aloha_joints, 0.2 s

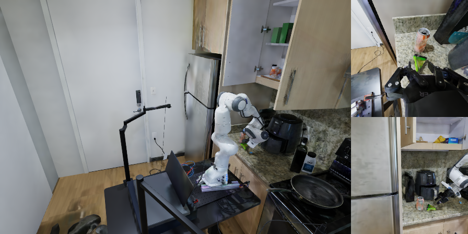R joints -3 -12 6 -160 85 135 41, 407 149 99, 28 72 -64, 93 -36 0, 60. Camera -820 -911 1013, 38 83 -41, 91 -41 0
[-0.046, -0.204, 0.108, -2.786, 1.487, 2.363, 0.714, 0.68]

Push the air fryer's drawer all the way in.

[-0.048, -0.217, 0.118, -2.775, 1.494, 2.429, 0.788, 0.23]
